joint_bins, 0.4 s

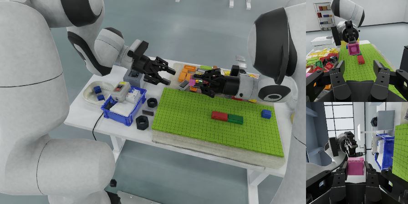R joints 29 30 -33 -126 96 78 -104, 504 -10 154, -2 100 -4, -5 -4 -100, 30. L joints 16 22 -6 -123 -67 94 104, 500 99 155, -11 -97 -24, -99 13 -6, 56. Camera -115 2 679, 65 18 -74, 26 -96 0

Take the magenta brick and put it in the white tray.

126 126 131 127 128 130 127 0 129 134 120 124 109 126 128 167
